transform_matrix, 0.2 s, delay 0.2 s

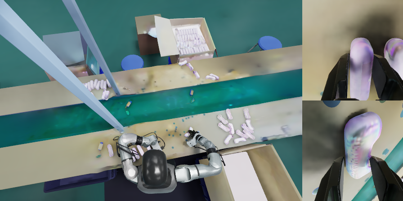R 263 -292 25, 52 26 -81, 56 62 55, 30. L 177 4 23, -12 -7 -99, -46 89 0, 26. Camera 76 15 1117, 40 0 -92, -4 -100 -2
right matrix: -0.645 0.559 0.521 0.263 0.743 0.619 0.255 -0.292 -0.180 0.552 -0.815 0.025; gripper: 0.030
left matrix: -0.878 -0.463 -0.122 0.177 -0.458 0.886 -0.067 0.004 0.139 -0.003 -0.990 0.023; gripper: 0.026

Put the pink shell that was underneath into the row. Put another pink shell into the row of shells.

right matrix: -0.637 0.581 0.508 0.263 0.754 0.606 0.252 -0.289 -0.161 0.543 -0.824 0.036; gripper: 0.020
left matrix: -0.875 -0.467 -0.127 0.176 -0.463 0.884 -0.062 0.005 0.142 0.004 -0.990 0.023; gripper: 0.041
